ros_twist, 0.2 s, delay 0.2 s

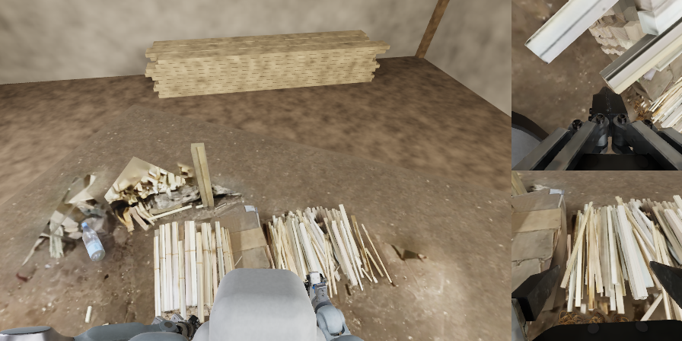R 433 -222 247, 82 11 -56, 14 -99 2, 101. L 214 235 245, 37 -21 -90, 82 -39 43, 0. Camera -99 8 1463, 70 1 -71, 1 -100 0

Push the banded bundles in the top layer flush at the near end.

right_twist: {linear: {x: 0.000, y: 0.000, z: 0.000}, angular: {x: 0.00, y: 0.00, z: 0.00}}
right_gripper: {position: 0.101}
left_twist: {linear: {x: 0.109, y: 0.018, z: 0.012}, angular: {x: 0.01, y: -0.11, z: 0.06}}
left_gripper: {position: 0.000}
